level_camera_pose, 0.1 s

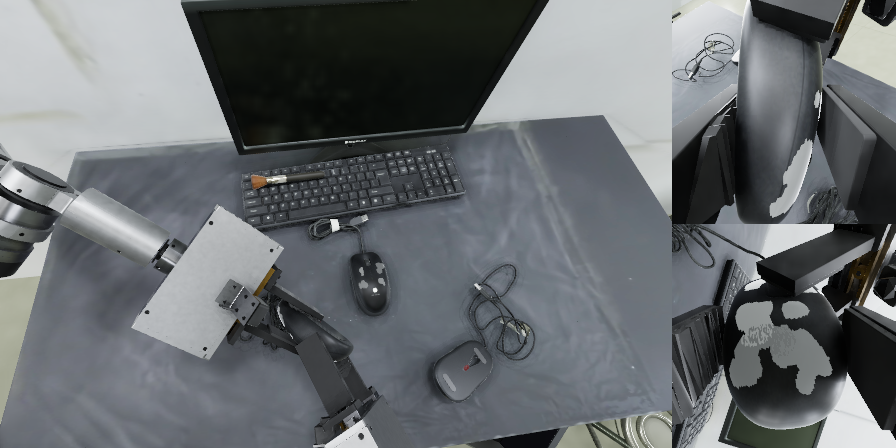R 1 408 23, -51 9 85, -30 -95 -8, 61. L -27 409 49, 77 53 -34, -53 25 -81, 35. Camera 555, 4 91 42, 100 -4 0
R500602256449509585470405492061 L493602262577553466447525419035

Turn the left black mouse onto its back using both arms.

R498599255451510587445419478057 L491602262589536473457550425031
